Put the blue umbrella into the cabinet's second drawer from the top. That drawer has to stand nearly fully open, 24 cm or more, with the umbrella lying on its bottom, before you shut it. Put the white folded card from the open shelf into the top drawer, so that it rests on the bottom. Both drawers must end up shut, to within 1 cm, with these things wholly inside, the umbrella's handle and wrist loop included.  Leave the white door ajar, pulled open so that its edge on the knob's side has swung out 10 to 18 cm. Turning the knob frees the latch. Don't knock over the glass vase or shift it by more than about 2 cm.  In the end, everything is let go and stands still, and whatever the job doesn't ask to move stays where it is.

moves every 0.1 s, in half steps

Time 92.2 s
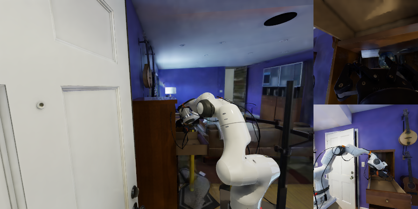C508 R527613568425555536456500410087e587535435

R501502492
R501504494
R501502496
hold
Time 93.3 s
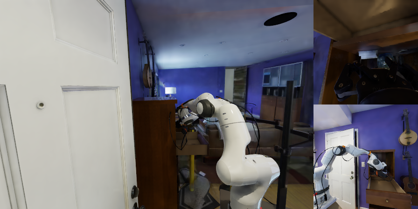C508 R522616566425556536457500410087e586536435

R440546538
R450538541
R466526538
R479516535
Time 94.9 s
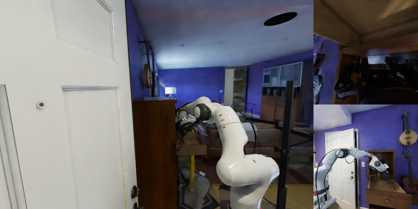C508 R526621577430556544447501415087e584542440

R514508542497510504500
R505508535499506504500
R500508528
R496508526
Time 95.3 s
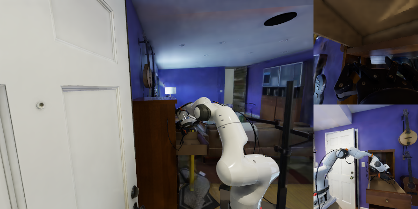C508 R528621579431556546445501416087e584543441

R497506524
R497506524
R497506520
R496506516
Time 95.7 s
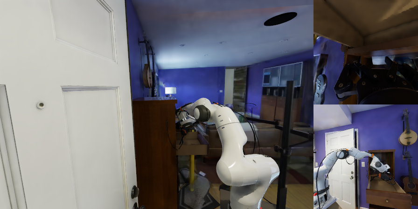C508 R528622581431555546444500417087e584545443

R497502510
R495500503
R496496497
R497496495
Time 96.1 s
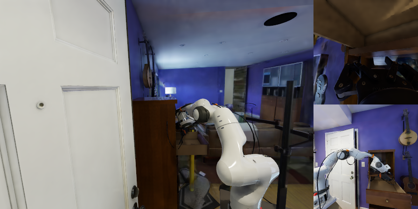C508 R527623582431555547444500417087e583546444

R499498494
R501498494
R503498494
R503498494
R501498494
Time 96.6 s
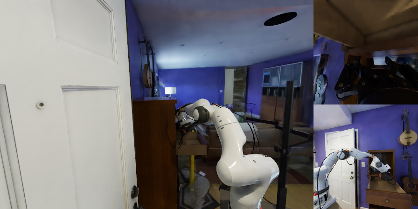C508 R527622582431555547444500417087e583546443

R501498494
R501498494
R501498494
R501498494
R501498494
R503500494
R503500494
R503502496
R501500496
hold
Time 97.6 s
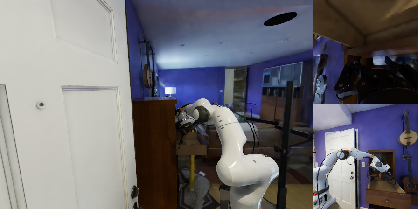C508 R527622582431556546444500417087e583546443

hold
hold
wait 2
R493500481500492500500
R487498462500484500500
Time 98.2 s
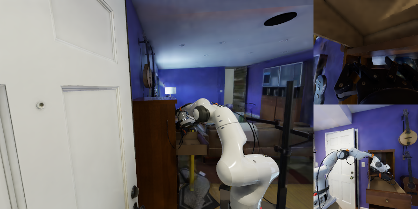C508 R526622580430555545446499416087e584545443

R480496441500476498500
R480494428502472498500
R472494438503474496500
R467498451503476496500
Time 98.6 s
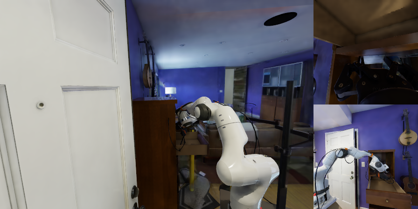C508 R522621572425555536455497411087e584542440

R459502476505482495500
R456508496505488495500
R456512512505492495500
R454514524505494495500
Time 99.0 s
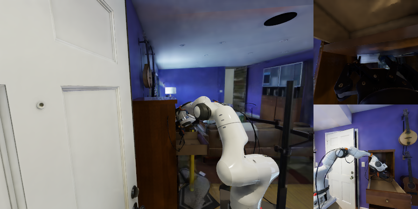C508 R517620569423555532460498408087e583541440

R466514529505496495500
R477514531503498494500
R488514529
R494514527
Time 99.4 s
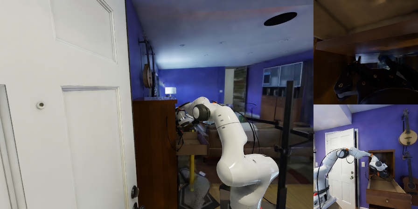C508 R514621569422555531462498408087e582543441

R494512525
R494512525
R495510523
R495506520
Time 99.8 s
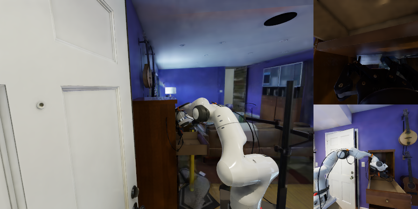C508 R514622571423556531462499408087e582545442

R496502514
R497498506
R498496500
R500496498
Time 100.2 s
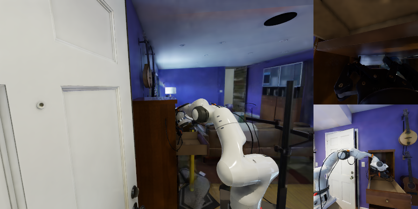C508 R513622573424556532461500408087e581546443

R503498496
R503498494
R503500494
R503500494
R503500494
R503500494
R503500494
R503500494
R503500494
R503498494
R503498496
R503496496
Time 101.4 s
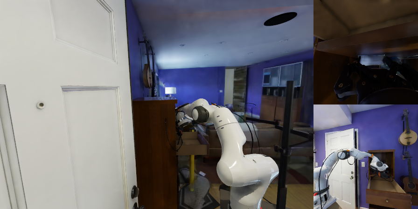C508 R513622573424556532461500408087e581546443

R503496496
R502498498
hold
hold
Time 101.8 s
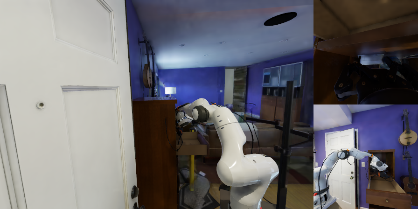C508 R513622572424556532461500408087e582545442

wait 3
R501500508
R504500517
R511500524500504500500
R518500531500508500500
R524500534500510500500
R528500534500512500500
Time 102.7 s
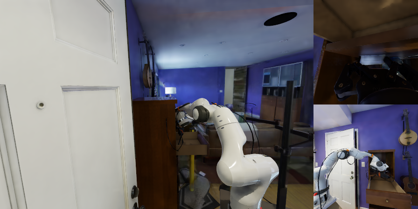C508 R517622574425557535458500409087e582545443

R529500534500512502500
R531500535502512502500
R531500537502514502500
R531500537501514504500
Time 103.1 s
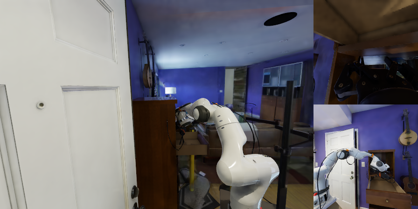C508 R522622578428557539453501412087e583545443

R527500538499514504500
R523500540499514504500
R513500534499510504500
R502500529501508506500
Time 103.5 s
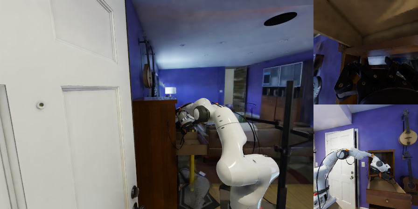C508 R527622580430558542449501414087e584545443

R494502525501504506500
R493502523501504506500
R493502523501504504500
R493502523501504504500
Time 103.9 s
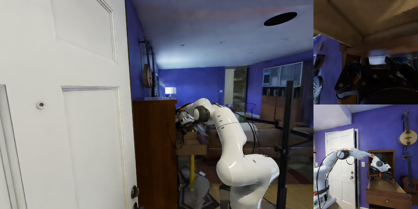C508 R527622581430557543448500415087e584546443

R493504521
R492504515
R495502509
R495500503
